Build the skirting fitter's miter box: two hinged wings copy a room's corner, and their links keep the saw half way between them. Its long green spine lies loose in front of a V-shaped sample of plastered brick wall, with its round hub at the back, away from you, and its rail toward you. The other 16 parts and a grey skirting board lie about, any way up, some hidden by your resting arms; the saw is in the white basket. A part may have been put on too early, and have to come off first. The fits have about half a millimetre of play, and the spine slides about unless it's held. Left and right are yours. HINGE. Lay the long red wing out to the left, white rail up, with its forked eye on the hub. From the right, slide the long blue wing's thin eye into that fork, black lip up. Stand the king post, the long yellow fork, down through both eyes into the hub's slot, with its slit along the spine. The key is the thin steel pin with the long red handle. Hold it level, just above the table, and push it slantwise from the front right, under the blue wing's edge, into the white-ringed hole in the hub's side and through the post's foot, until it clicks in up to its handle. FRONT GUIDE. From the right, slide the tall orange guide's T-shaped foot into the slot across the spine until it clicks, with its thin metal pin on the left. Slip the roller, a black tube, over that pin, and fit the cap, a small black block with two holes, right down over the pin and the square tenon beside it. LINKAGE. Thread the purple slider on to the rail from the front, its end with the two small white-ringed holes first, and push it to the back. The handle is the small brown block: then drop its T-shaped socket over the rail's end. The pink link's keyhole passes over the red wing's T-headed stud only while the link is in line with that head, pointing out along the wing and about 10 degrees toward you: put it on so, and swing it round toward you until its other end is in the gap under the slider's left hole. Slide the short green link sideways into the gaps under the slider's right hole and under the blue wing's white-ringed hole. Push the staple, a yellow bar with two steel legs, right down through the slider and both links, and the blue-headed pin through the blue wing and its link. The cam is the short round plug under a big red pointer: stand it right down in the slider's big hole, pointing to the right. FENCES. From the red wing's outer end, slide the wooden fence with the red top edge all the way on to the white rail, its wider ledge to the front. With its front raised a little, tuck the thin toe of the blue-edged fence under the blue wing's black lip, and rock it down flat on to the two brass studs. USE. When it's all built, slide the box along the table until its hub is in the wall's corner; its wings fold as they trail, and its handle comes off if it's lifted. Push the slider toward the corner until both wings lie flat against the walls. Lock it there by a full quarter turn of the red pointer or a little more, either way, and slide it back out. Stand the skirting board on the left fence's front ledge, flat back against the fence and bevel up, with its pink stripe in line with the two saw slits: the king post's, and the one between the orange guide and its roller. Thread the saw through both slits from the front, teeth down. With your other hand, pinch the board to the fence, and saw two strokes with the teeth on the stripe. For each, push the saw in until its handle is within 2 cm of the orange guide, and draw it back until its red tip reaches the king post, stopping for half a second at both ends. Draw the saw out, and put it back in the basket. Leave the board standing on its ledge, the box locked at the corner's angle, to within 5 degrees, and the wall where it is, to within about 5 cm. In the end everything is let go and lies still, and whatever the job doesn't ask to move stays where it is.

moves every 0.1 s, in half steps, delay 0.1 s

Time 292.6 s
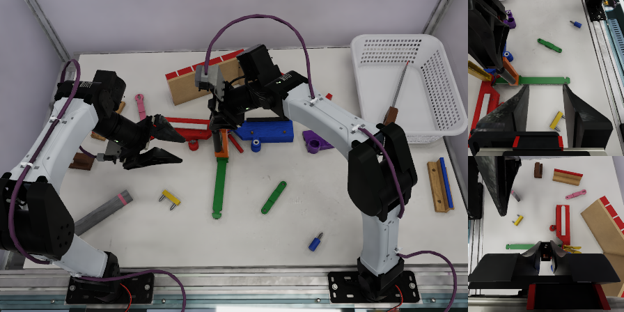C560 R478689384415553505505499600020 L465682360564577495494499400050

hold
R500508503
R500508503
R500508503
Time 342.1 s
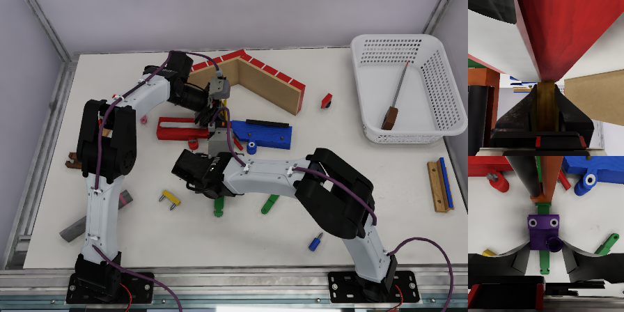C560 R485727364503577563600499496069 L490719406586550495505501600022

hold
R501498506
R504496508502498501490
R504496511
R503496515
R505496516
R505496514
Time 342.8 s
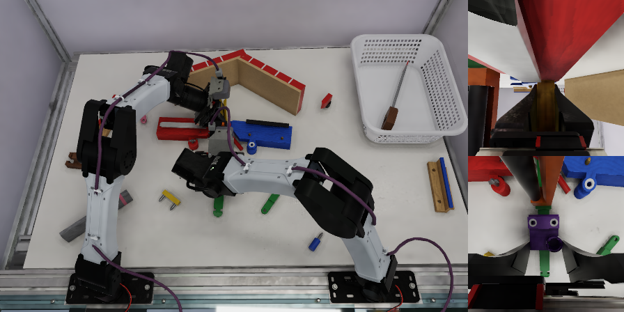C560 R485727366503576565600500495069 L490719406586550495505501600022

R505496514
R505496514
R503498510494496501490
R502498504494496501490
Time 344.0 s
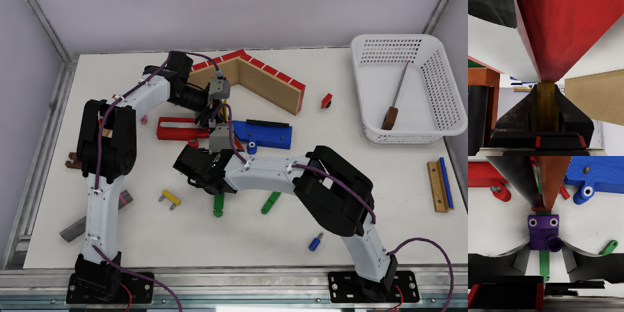C560 R486727368503575566600500495069 L490719406586550495506501600022

R501500496492496501490
R499500494494496501490
R499500494
R498500493
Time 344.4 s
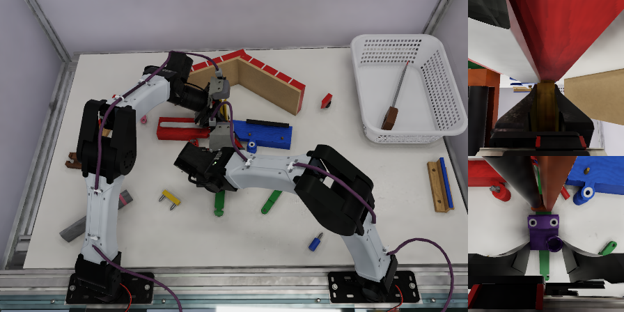C560 R486727369503576565600500496069 L490719406587550495506500600022

R498500493
R498500493
R498500493
R499500494497498500521 L498500499499500502531
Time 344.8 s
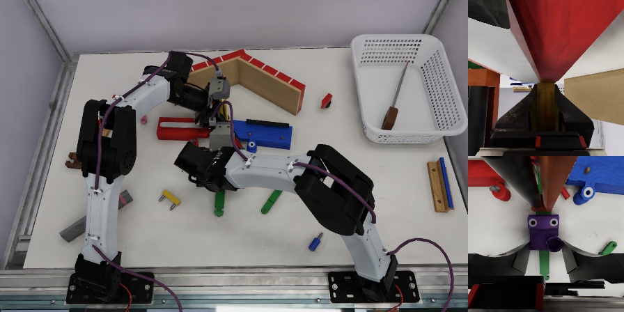C560 R486727369502576564600500497069 L490719406587550495506500600022

R499500494497498500521 L498500499499500502531
R499500494497498500520 L500500500500500500528
R494500488 L500498513507500501500
R489500484 L502498517510500500500
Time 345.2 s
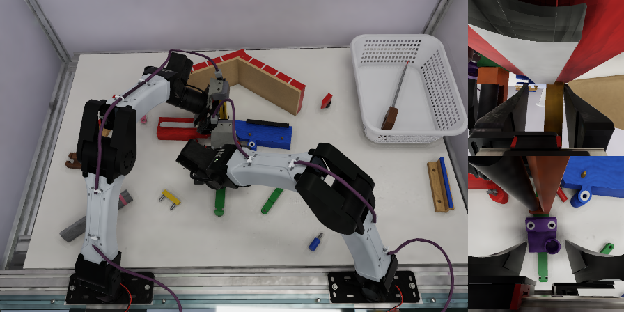C560 R487727370503577564600499496089 L490719403586550492506506600052

R491500485 L502498517510500500500
R493500489 L502498517510500500500
R495500491 L498488516510498500500
R496498492 L493480515509498502500
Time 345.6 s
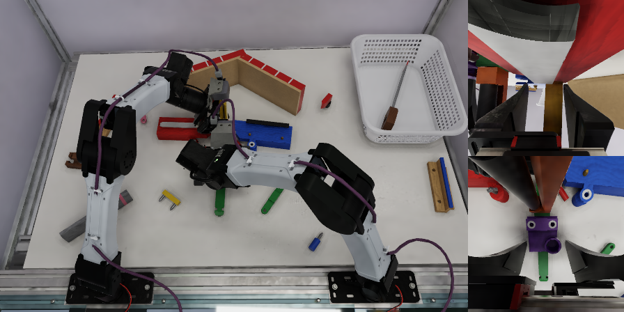C560 R487727370503577563600499497089 L490719404587550492506505600052

R498498493 L489464511507500501500
L485450509506500502500
L488422509506500502500
R504498501 L488402509507500501500
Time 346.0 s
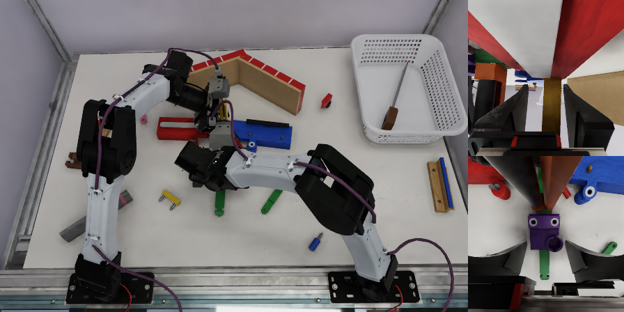C560 R486727369502577563600500498089 L490717404586550492506505600052

R504498501 L470414510500488510518
L452434506493478519518
L434464507484466528513
L421484510479458534500
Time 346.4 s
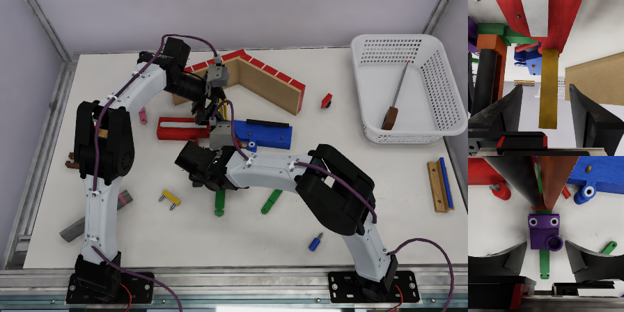C560 R486726368502577563600500497089 L488708405585552494503505600069

L416496514477452536500
R503502502 L415500512479450537500
R503492500 L414502510480448535500
R504482498 L414506504479448534500
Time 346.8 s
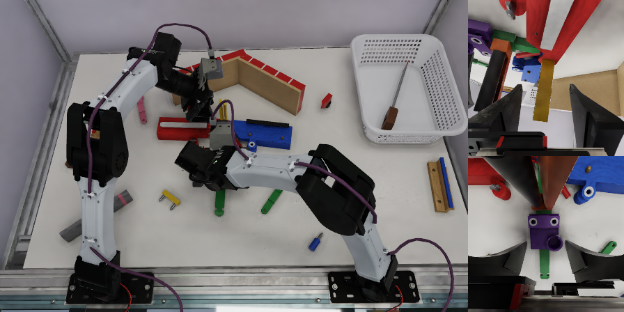C560 R486726368502577563600500497089 L480707407578563504483514598070

R501464496 L412510503479446534500
R498446496 L412512506479444534500
R499434494498494499500 L410512501482442534500
R503432492491486495500 L410510501483442532500
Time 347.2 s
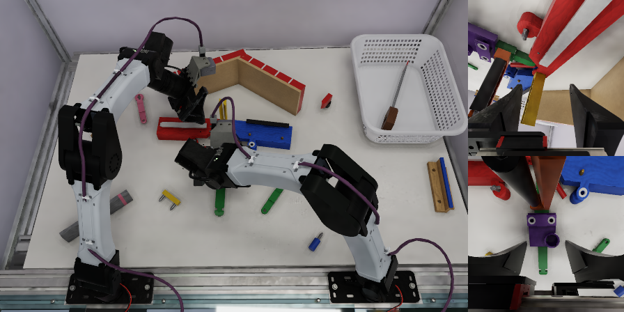C560 R487722368503578563600499497089 L470709407566574513460520590070

R511442489481474488500 L409506500486442532500
R518454486473462482500 L411500507490442530500
R527464485470454480500 L410500506490440530500
R535466487467450480500 L411500504492440529500
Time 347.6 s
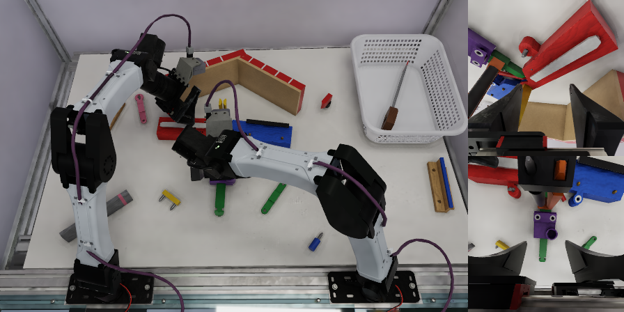C560 R487713366498581558600497507089 L461711406552583519438521576070

R535464484466448482500 L409500503494438528500
R529456482468444486500 L408500502496438528500
R527454478469442488500 L408496505499436527500
R528454476469440491500 L408494507502436527500
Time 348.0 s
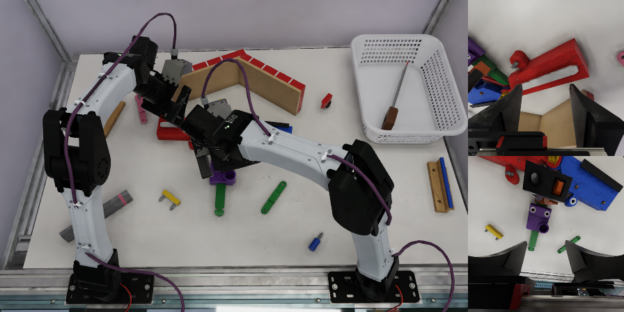C560 R491707365494589545595492529089 L451713404537590525419518556070

R530454475471438495500 L411492507502436527500
R530452478471438498500 L410492506505436526500
R528454476473436502500 L409490503505436526500
R526454477474436505500 L409490500506436528500
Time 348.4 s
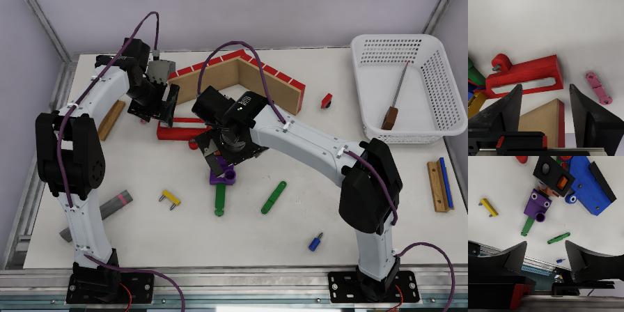C560 R496700363487594531585494553089 L442714403521593530406511533070

R521460476477436507500 L408486502509436527500
R521464476477436510500 L409486500510436526500
R516468477479436514500 L408486497512436527500
R513472480479436517500 L406484498515434527500
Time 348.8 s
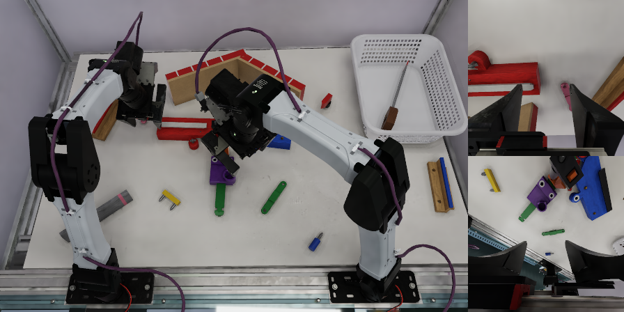C560 R500694361480596519571501571089 L434714402507595532401503512070

R509476485481436521500 L407484496515434527500
R504480488482436524500 L405482495516434528500
R500486490484436528500 L405480495519436527500
R495490491486436532500 L405480492521436529500
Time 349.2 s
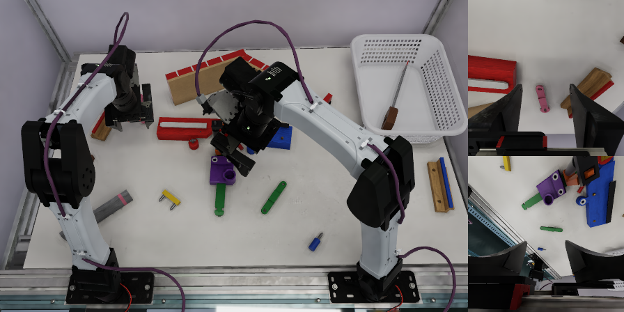C560 R504690360470595502547513587089 L424714400488593534402494482070

R489502494487438533500 L406478491521436529500
R486508499487438536500 L406476491522436530500
R482520504488440539500 L405474489524436531500
R479530507488442541500 L405474485524436531500
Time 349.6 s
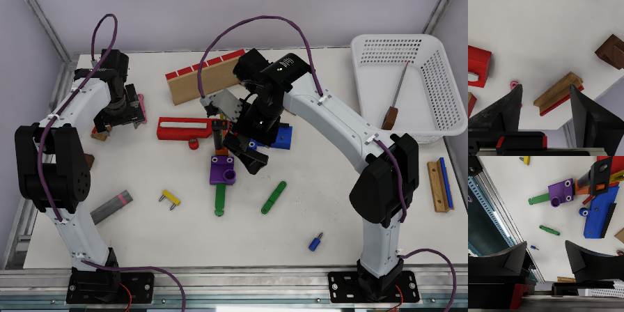C560 R505689360460591490522520596089 L415713398472590533410487458070

R476546512487444543500 L404472484526436532500
R475562513487446543500 L405470482528436532500
R474576518489448547500 L405470479530438533500
R471582521491452551500 L404468477530438536500
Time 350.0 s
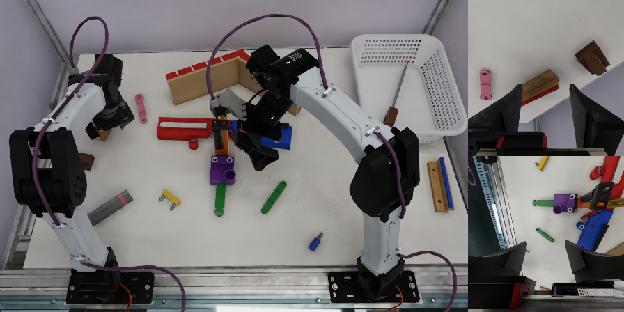C560 R505690363450584480499522598089 L408712395458585531423484438070

R470580525496454558500 L404466477532440537500
R468578528501458561500 L406466475532440537500
R468574528503462565500 L405466472533440538500
R471570528504466566500 L406464471535440540500
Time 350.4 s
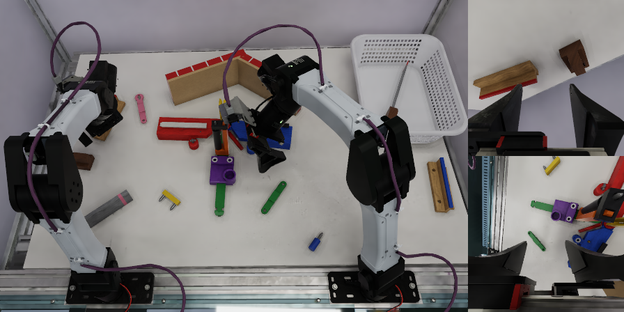C560 R504701367439572468473520594089 L398711391441576527444485419070

R472564526507470569500 L406466468537442541500
R476562524510476569500 L409466465537442541500
R480556523513480571500 L414482467535448540500
R482548524513484568500 L422492470533452538500
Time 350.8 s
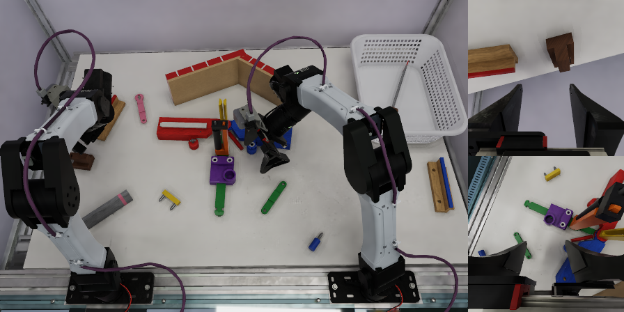C560 R504710371428558463458505591089 L390710387428566521465491407070

R483534519509490557500 L437496477527464534500
R481522511503494542500 L449498484519472527500
R482512501500496530500 L459496491514480524500
R482508497494498524500 L463500492508484522500
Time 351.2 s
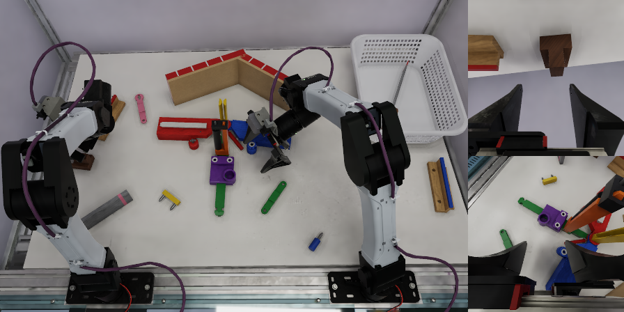C560 R504714374420547463453490588089 L385713385421559518477499403070

R486512492491500518500 L464506487504486521500
R487514490488500516500 L465508486503486520500
R491514493487500513500 L467512484501488518500
R492508497490502510500 L467514484498488519500
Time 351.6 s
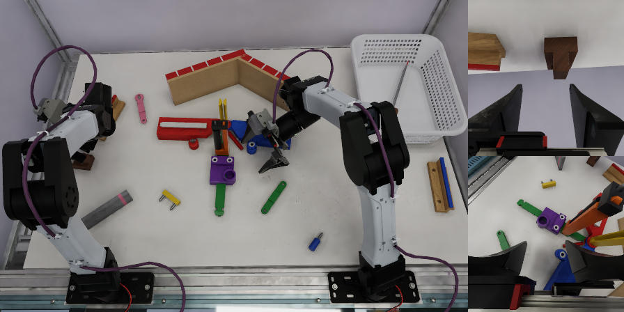C560 R502715374418543462453487587089 L385715386420557519478503402070

R495498496494502508500 L468516483497488518500
R498490499 L468512483497488518500
R499490502 L468506483495488519500
R500492503 L468502483495488519500
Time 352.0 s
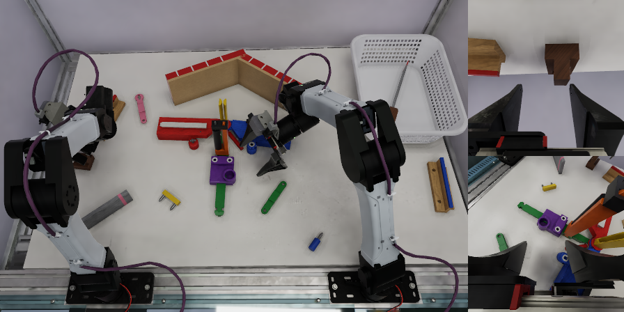C560 R501716373416538461454489588089 L385717386420557520478504402070

R502494501 L468500483495488519500
R502496501 L469500481494488518500
R502496501 L469500481494488518500
R502496501 L471500482495488516500
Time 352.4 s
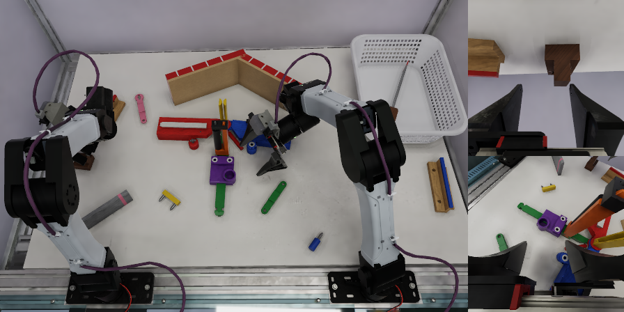C560 R501716373416537461454488588089 L384717386419556519479503402070

R502496501 L477496484497490513500
R502496501 L485492491500494510500
R502496501 L491490495499496507500
R502496501 L496492499
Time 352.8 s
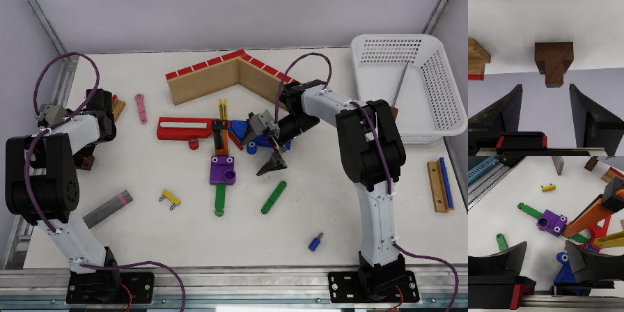C560 R501716373416537461454488588089 L381718384416552514483500401070

R502496501 L498496499
R500496500
hold
hold
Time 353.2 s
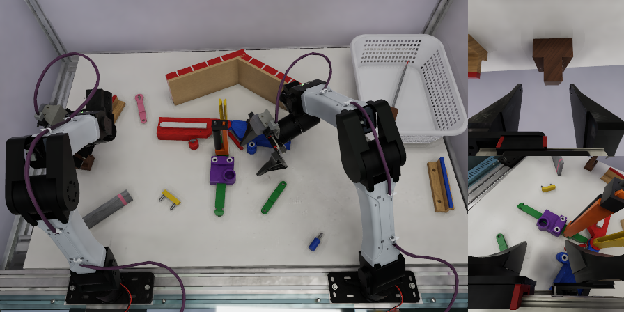C560 R501716373416537461454488588089 L380717383415550514484500401070

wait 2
R501504498
R500504500
L498514506503500500500
L493524509506498499500
L491526511506498499500
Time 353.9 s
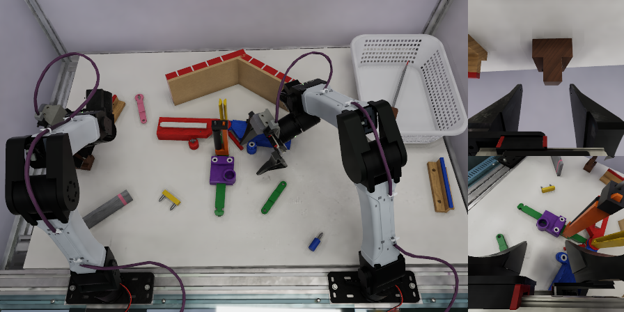C560 R501715373416537461454488588089 L380717383415550514484500401070

L491532505
L492532501
L493530499501500498500
L494524501
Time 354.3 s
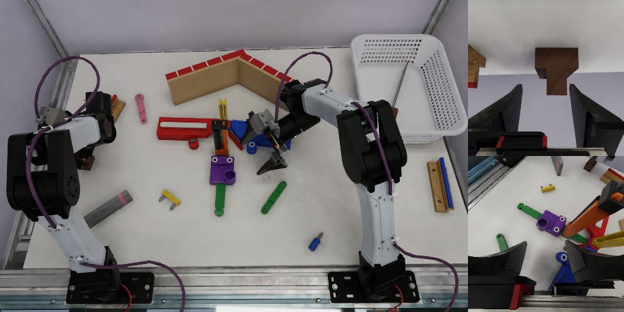C560 R501715373416537461454488588089 L379720384414550513485501401070

L497522500
L498524499
L498526499
L498526496497502498500
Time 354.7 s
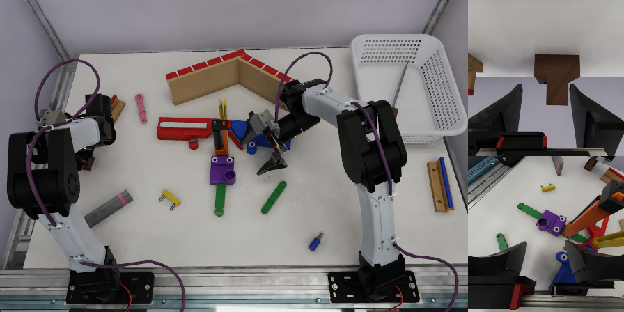C560 R502715373416538461454488588089 L378723384414550513486502401070

L498524496
L500520497
L500518497
L501516498
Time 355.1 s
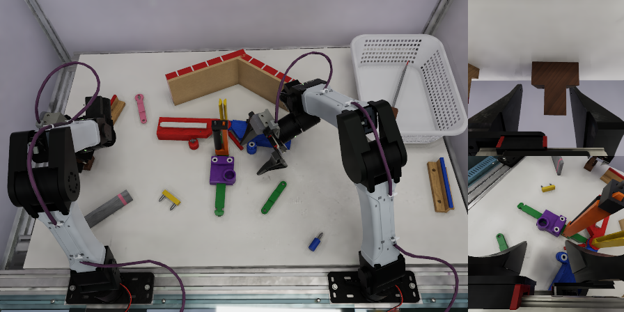C560 R502715373416538461454488588089 L378724383414550512487502401070

L501514498
L502514497494502498500
L502514497494504498500
L502512497
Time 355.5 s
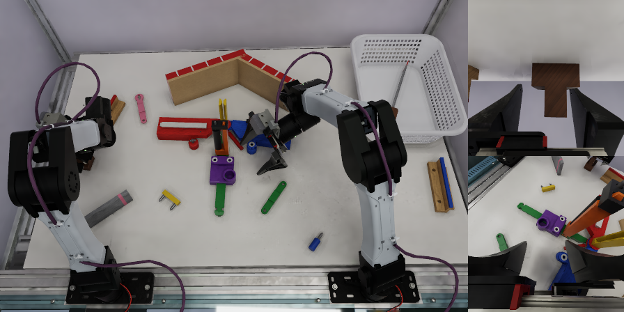C560 R502715373416538461454488588089 L378725383414550512487502401070

L503508500
hold
hold
hold
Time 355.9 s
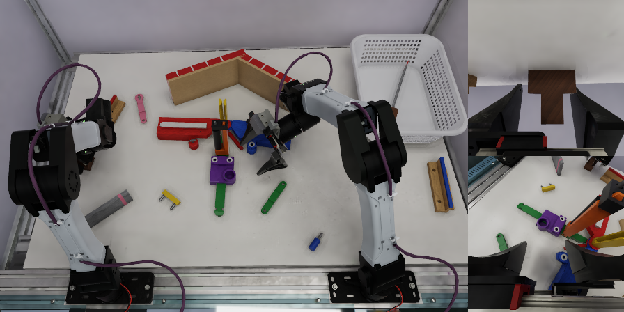C560 R502715373416538461454488588089 L378726383415551512486500401070

hold
L500500500500498500460
L500500500500498500460
L500498500500498500460
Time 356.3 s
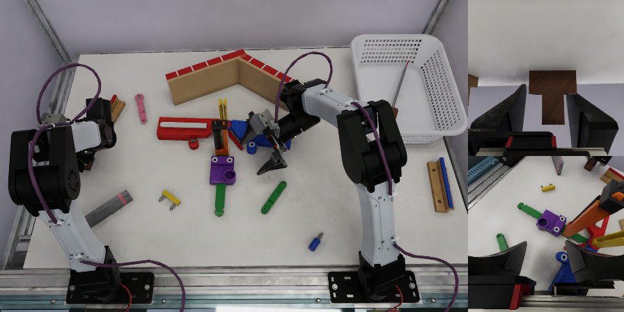C560 R502715373416538461454488588089 L378726383415551512485500401050

L500498500502500501460
L502496501502500501460
L500496500502500501460
L500498500
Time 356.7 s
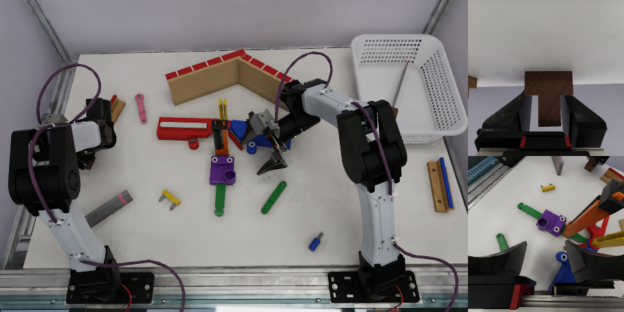C560 R502715373416538461454488588089 L378726383415551512485499401041

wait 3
L500480500
L500464500
L527458508502508501490
L552452518503516500490
L578452527504524501490
L594454532506530499490
L592460528506530499490
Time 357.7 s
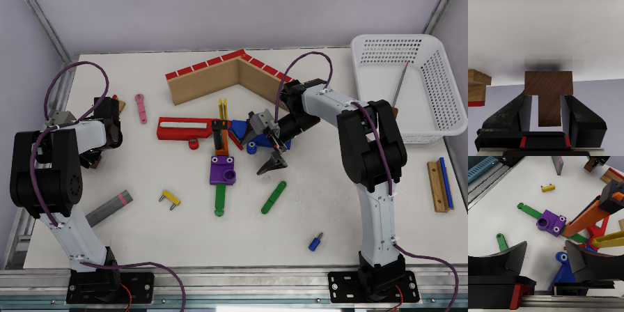C560 R502715373416538461454488588089 L385724384416551518478497403041

L589464519506528499490
L591468513506528499490
L594472507503530500490
L594476499501530498490
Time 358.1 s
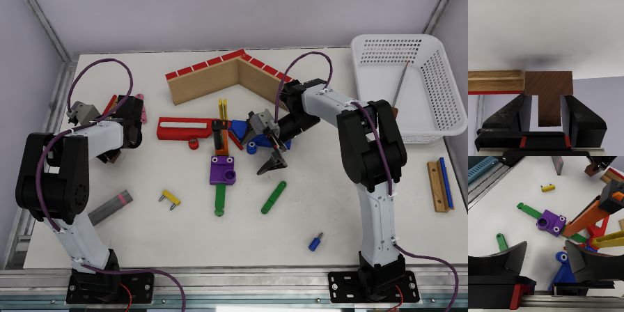C560 R502715373416538461454488588089 L397721388419551530464499407041

L592476495501530498490
L590478491501530498490
L593478488501532498490
L593478484501532498490
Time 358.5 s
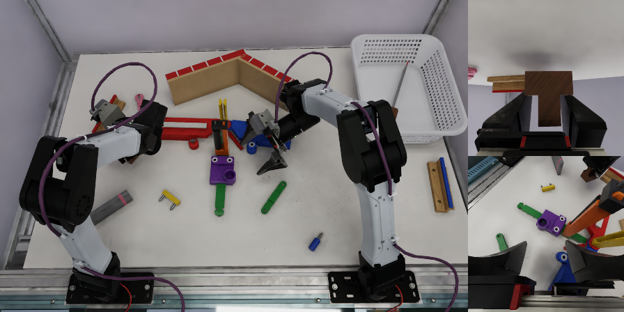C560 R502716373416538461454488588089 L414720388426551545448499415041

L593478481501532498490
L593478478501532498490
L591480474501534498490
L589482470500534500490
